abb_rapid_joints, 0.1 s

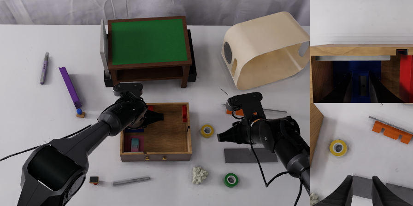R joints 6 87 -55 3 40 -2, 335 -211 137, 40 11 -91, 24 -97 -2, 22. L joints -35 122 -85 10 45 -42, 401 73 31, 26 1 -97, 4 -100 0, 20. Camera -9 8 972, 45 1 -89, 2 -100 0
T_ROB_R: MoveAbsJ [5.7,87.2,-55.1,2.5,39.7,-1.7], vmax, fine, tool0;
T_ROB_R: g_MoveTo 21.9;
T_ROB_L: MoveAbsJ [-35.5,122.1,-85.4,10.3,45.0,-42.2], vmax, fine, tool0;
T_ROB_L: g_MoveTo 19.7;

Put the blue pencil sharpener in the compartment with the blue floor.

T_ROB_R: MoveAbsJ [-0.1,90.0,-56.3,10.1,40.2,-1.9], vmax, fine, tool0;
T_ROB_R: g_MoveTo 22.0;
T_ROB_L: g_MoveTo 32.8;
